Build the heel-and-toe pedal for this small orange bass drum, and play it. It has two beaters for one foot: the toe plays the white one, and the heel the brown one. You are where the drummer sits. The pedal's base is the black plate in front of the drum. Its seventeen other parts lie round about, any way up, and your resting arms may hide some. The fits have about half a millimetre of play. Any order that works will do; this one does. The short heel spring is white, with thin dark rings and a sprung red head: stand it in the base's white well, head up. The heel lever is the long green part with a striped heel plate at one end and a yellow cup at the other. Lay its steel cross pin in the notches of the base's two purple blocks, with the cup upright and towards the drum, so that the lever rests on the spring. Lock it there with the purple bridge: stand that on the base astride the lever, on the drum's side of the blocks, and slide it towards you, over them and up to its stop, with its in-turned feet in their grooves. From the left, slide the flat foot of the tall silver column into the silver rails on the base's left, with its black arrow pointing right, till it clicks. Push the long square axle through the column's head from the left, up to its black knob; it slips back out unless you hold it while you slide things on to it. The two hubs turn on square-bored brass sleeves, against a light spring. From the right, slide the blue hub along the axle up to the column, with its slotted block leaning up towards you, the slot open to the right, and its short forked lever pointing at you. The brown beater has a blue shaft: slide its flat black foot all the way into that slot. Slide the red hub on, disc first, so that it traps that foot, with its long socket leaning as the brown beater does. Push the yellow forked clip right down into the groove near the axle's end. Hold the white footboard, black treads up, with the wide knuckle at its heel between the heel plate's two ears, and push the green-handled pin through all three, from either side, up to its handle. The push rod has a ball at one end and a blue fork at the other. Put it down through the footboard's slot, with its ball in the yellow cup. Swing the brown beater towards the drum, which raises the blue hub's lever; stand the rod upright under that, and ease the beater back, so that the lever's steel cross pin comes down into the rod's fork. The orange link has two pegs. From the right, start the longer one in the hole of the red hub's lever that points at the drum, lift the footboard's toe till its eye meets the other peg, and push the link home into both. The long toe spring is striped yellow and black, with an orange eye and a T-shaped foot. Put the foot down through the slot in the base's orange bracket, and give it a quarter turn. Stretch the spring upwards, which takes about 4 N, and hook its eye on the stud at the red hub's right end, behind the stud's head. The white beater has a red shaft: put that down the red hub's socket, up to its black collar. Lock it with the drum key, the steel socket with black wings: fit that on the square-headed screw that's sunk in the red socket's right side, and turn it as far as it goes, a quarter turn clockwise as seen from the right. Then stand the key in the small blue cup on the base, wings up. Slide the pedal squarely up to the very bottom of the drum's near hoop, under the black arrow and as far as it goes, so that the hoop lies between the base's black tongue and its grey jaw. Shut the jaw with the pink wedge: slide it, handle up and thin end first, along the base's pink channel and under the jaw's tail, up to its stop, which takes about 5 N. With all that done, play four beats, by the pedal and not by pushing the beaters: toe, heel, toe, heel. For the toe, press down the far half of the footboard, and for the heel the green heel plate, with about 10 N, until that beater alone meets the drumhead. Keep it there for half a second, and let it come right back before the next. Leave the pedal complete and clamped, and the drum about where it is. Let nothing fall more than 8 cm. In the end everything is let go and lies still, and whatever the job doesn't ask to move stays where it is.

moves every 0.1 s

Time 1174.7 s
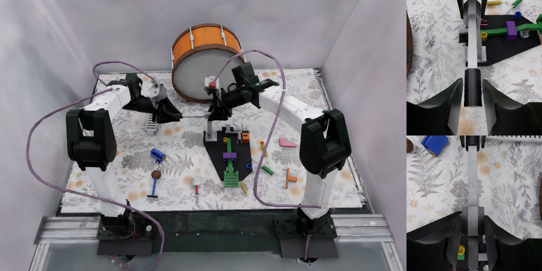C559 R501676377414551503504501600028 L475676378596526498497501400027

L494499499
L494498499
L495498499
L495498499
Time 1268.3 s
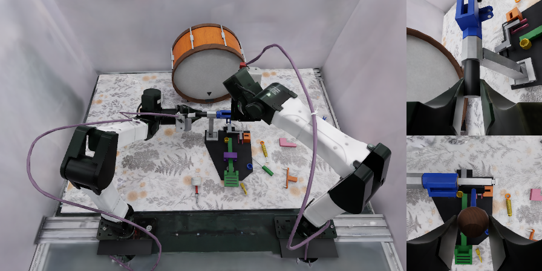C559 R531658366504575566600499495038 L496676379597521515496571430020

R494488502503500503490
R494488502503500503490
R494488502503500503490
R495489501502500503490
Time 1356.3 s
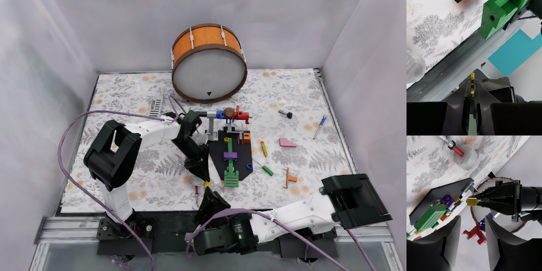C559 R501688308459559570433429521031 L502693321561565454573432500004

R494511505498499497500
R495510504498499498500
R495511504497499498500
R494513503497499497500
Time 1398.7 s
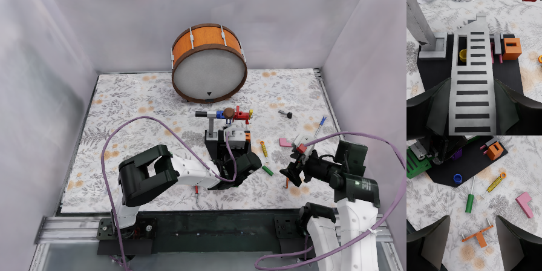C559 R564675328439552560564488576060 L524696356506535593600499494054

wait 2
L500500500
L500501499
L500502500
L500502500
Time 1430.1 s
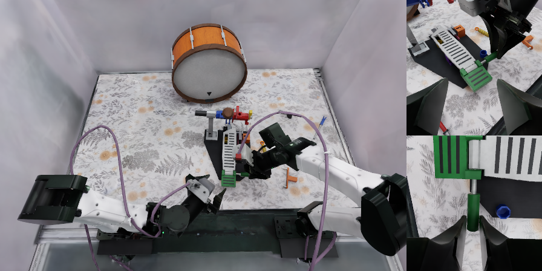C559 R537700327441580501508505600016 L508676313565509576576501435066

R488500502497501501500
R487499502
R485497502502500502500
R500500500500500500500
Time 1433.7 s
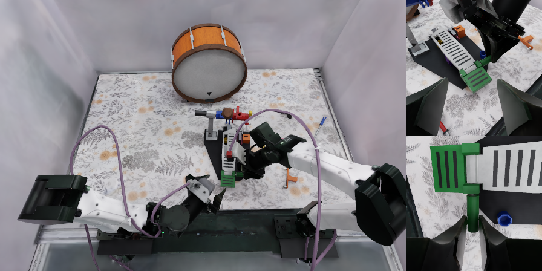C559 R532700327444583499512510599015 L508676313565509576576501435066

R498499500497500500500
R499499499508499499500
R500499500505499499500
R499499501495500500500
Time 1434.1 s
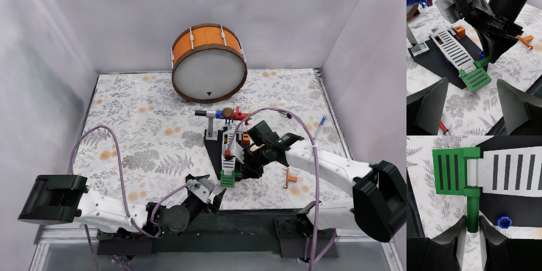C559 R531700327445583498512511599015 L508676313565509576576501435066

R499500501495501500500
R498500500502500499500
R500500500500500500500
R500500500
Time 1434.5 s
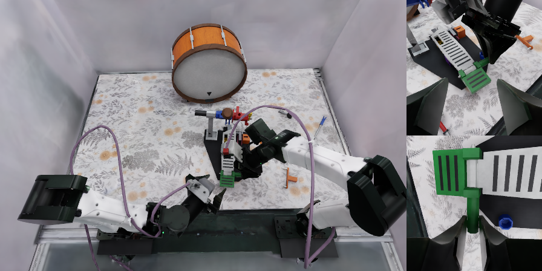C559 R531700327446584494512515598015 L508676313565509576576501435066

hold
hold
R502500500499500500514
R501500500499500500512
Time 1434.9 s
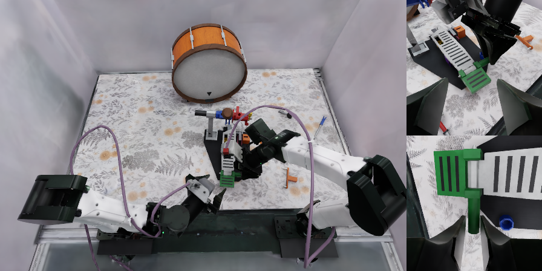C559 R531700326445583493512516598023 L508676313565509576576501435066

R502500501500501500509
R503500503
R504500503
R503500502
R503500502
R503500502
R503500502
R503500502
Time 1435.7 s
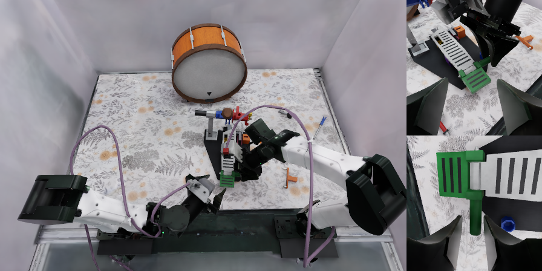C559 R530700326445583492512517598027 L508676313565509576576501435066

R503500502
R502500501
hold
hold
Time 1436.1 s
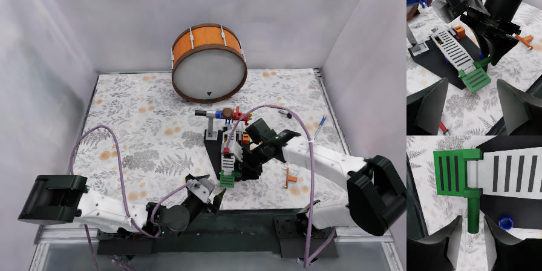C559 R531700327445583494512515598027 L508676313565509576576501435066

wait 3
R503498500
R505495501499501500500
R509489501
R512482501
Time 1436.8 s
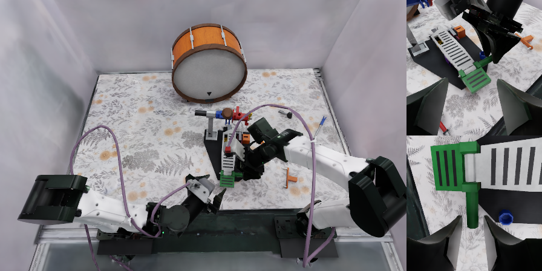C559 R533699327446584494515516597027 L508676313565509576576501435066

R514477504500500500500
R515474507501500501500
R520478515500505499500
R525483521499510498500
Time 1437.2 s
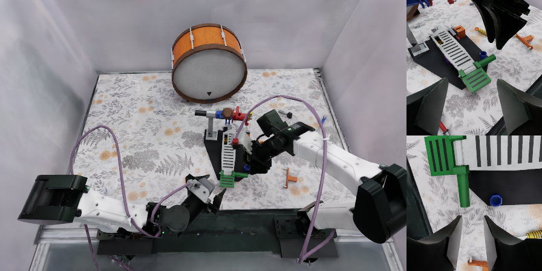C559 R538693330446584498520515597027 L508676313565509576576501435066

R519489517499508498500
R522493520499510497505
R525496523498512496505
R524496523498512496500
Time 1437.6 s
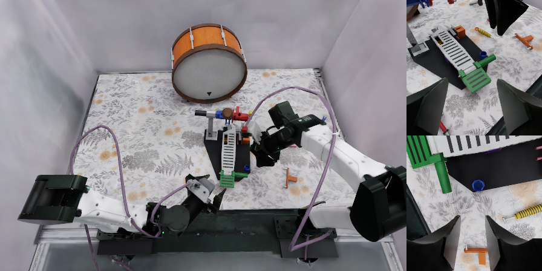C559 R546689338448585507536514592031 L508676313565509576576501435066

R526499529498516495500
R525501530497517494500
R525504533497521494500
R527505537497524494500
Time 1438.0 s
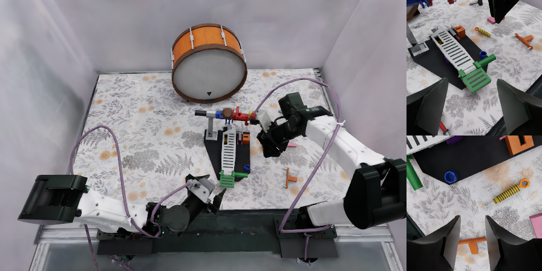C559 R554689346454588514552514584031 L508676313565509576576501435066

R528506538498526494500
R527505541499526495500
R528505542500527495500
R530505542501527496500
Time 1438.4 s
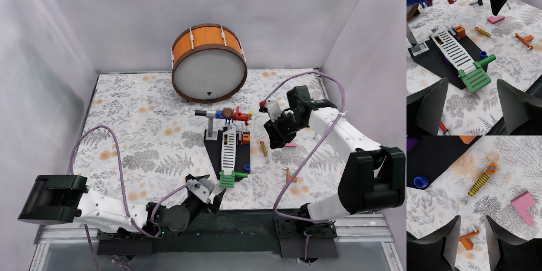C559 R562691354463590521571513570031 L508676313565509576576501435066

R532506541502527496500
R533506541502527496500
R534506541502527496500
R535506541503527496500
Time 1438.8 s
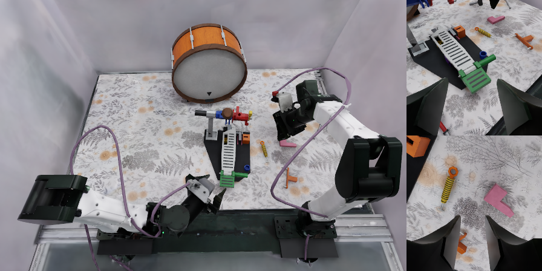C559 R572693364473592529587510548031 L508676313565509576576501435066

R537507539503528496500
R539507538504528496500
R541507537504528496500
R542507536504528496500
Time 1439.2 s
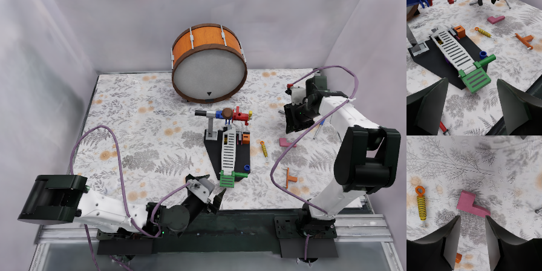C559 R583695372485592535597507523031 L508676313565509576576501435066

R543506535505528496500
R545507534505528496500
R546507532505528496500
R548507531506528496500
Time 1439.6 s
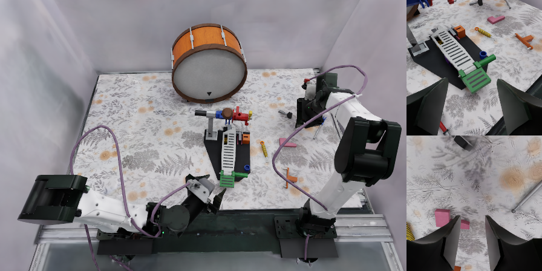C559 R597697379499592539600504494031 L508676313565509576576501435066

R549508529506528496500
R550508527506528496500
R536505523505520496500
R535505521506519496500
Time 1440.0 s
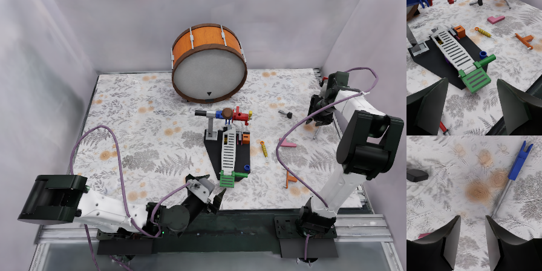C559 R610700384511591540595502469031 L508676313565509576576501435066

R532504519506517496500
R533504519506517497500
R526504517505513497500
R525504515504512497500
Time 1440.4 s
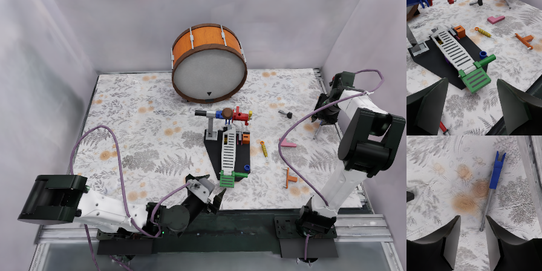C559 R617701386517590540590502457031 L508676313565509576576501435066

R521503514504510497500
R521503514504509497500
R520503513504508496500
R519503512503508496500
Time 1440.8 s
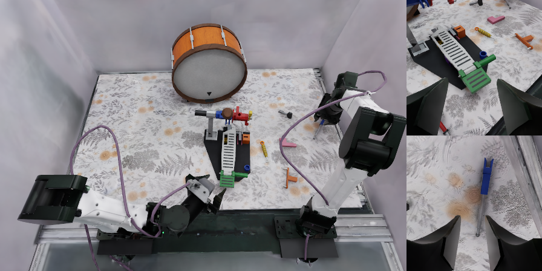C559 R621701387520589540587502450031 L508676313565509576576501435066

R519503512503507496500
R518503513503507497500
R518503512503507497500
R517503511503506497500
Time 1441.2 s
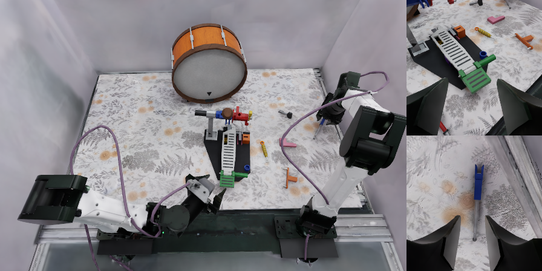C559 R624702387523589539584502446031 L508676313565509576576501435066

R513502510503505497500
R511502510503503497500
R509501511503503497500
R508502510502502497500
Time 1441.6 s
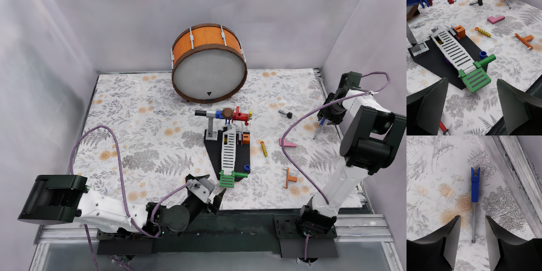C559 R625702388524589540583502444031 L508676313565509576576501435066

R508502510502502497500
R508502509502502497500
R507502508502501497500
R505501506
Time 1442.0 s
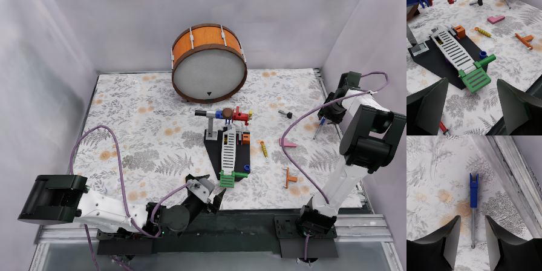C559 R626703389526588540582501443031 L508676313565509576576501435066

R503499504
R502498502
R500499500
hold
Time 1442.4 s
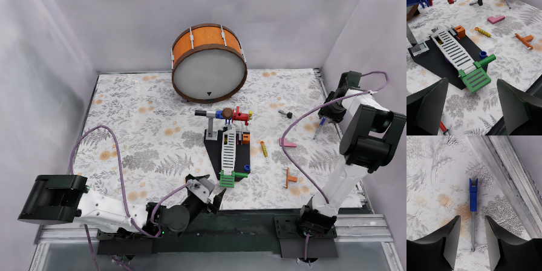C559 R627703390527587541582501443031 L508676313565509576576501435066

hold
R500501499
R500503500
R501505501
R502508503
R502508503
R502509503
R503507504
